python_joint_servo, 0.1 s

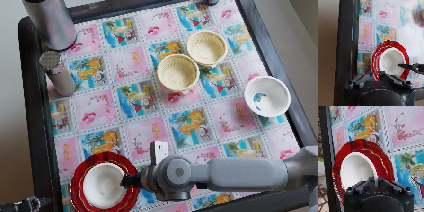R joints -39 60 -47 115 118 -3 61, 277 92 41, 19 48 -86, -14 -85 -50, 8. L joints 58 25 23 -129 -124 24 -1, 261 290 165, 22 -41 -89, 2 -91 42, 15. Camera 98 24 1038, 37 -9 -92, -25 -97 0
right.servo_j([-0.686, 1.041, -0.813, 2.010, 2.065, -0.044, 1.068])
right.gripper.move(0.008)
left.servo_j([1.016, 0.432, 0.395, -2.255, -2.165, 0.425, -0.016])
left.gripper.move(0.015)

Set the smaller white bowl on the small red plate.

right.servo_j([-0.707, 1.041, -0.806, 2.006, 2.054, -0.053, 1.074])
right.gripper.move(0.020)
